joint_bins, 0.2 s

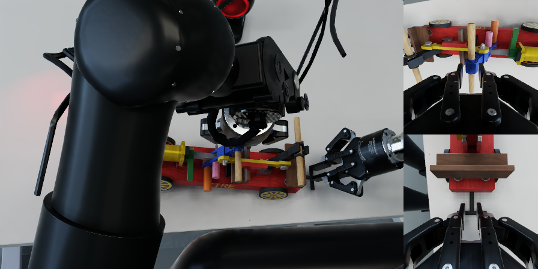R joints 75 -46 -34 91 56 1 -24, 290 -199 62, 5 50 -87, 99 -11 -1, 19. L joints -127 -5 40 -94 -24 -12 26, 307 -11 181, 15 -17 -97, 11 98 -16, 27. Camera 3 197 883, 41 -18 -89, -9 -98 16

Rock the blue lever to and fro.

128 128 128 128 128 128 128 58 128 128 128 128 128 128 128 79
